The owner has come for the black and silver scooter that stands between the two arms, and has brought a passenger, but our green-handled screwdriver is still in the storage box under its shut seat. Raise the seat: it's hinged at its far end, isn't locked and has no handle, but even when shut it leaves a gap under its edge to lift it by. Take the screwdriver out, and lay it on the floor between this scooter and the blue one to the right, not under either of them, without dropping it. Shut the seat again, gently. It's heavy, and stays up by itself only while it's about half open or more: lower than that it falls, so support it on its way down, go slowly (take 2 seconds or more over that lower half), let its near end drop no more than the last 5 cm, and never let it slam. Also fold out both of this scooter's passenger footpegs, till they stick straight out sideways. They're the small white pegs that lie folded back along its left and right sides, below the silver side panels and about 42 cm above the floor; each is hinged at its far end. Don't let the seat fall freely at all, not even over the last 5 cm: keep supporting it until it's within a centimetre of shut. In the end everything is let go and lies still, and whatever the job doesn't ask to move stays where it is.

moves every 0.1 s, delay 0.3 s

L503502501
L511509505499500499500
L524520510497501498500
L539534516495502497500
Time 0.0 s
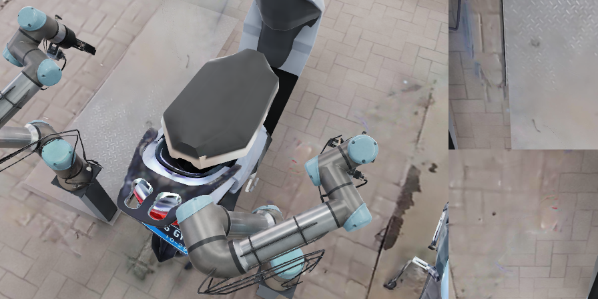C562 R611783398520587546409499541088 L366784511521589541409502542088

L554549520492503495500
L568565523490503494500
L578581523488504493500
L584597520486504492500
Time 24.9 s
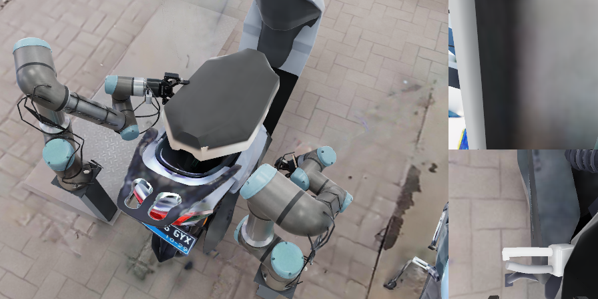C562 R565877421458589519420454538058 L469810481598519505484593467073

R498474500498500496500 L507474514493500503490
R498474500498500496500 L507474514493500503490
R497474499499500496500 L507475514493499502490
R497475499499500496500 L508475515493499502490
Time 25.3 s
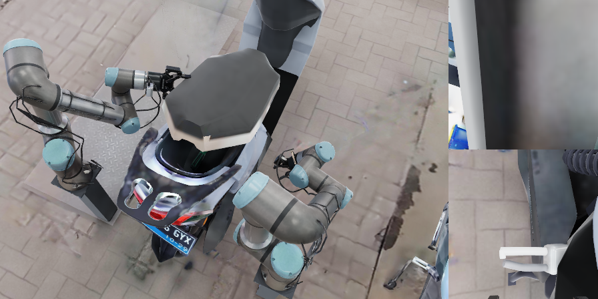C562 R565872420461590518418457539058 L471804484597522504481590461073

R497475499499500496500 L508475515493499502490
R497475499498500496500 L508475516493499503490
R498474499498500496500 L508476516493499503490
R498474499498500496500 L508476516493500503490
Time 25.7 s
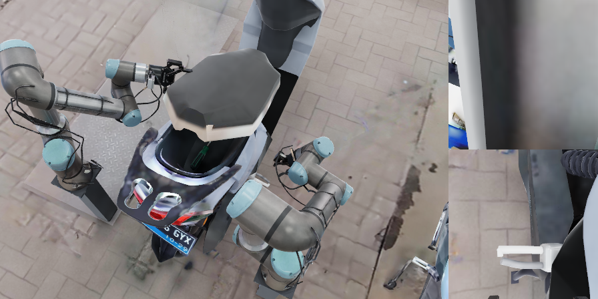C562 R564866420464592517417460539058 L472800487597525502478587456073

R498474499498500496500 L508477517493500503490
R498474499498500496500 L509477517494500503490
R497475500498500496500 L509478517494499503490
R497475500498500496500 L509478518494499503490
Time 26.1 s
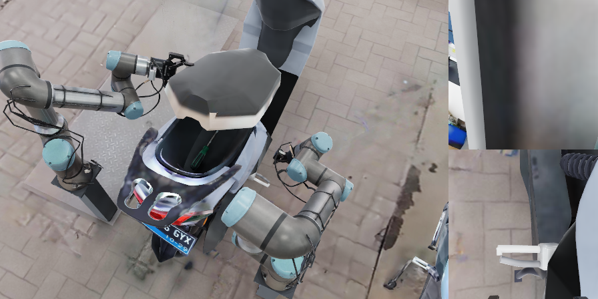C562 R564860420467593515416463540058 L474795490596528501476583450073

R497475500498500496500 L509479518493499503490
R497474499498500496500 L509479518493499503490
R498474499498500496500 L510479519493499503490
R498474499498500496500 L510480519493499503490
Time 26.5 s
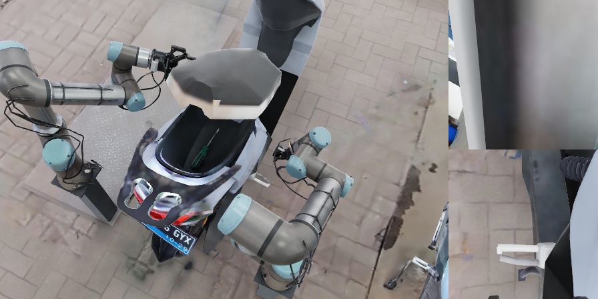C562 R563854420470594514415467540058 L475790494595531499474580446073

R498474499498500496500 L510481519493500503490
R497474499498500496500 L510481518493500503490
R497474499498500496500 L510482519493500503490
R497474499498500496500 L510483519493500503490
